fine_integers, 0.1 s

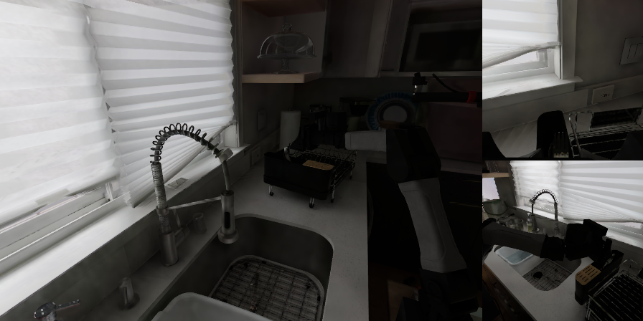R 452 -449 251, 92 -36 -14, -36 -93 -1, 46. Camera 239 524 565, 40 -84 -36, -90 -42 -2
45247,-44943,25054,21650,-4179,18897,4571

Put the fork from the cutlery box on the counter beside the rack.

47425,-45663,23865,21298,-4205,19196,4589
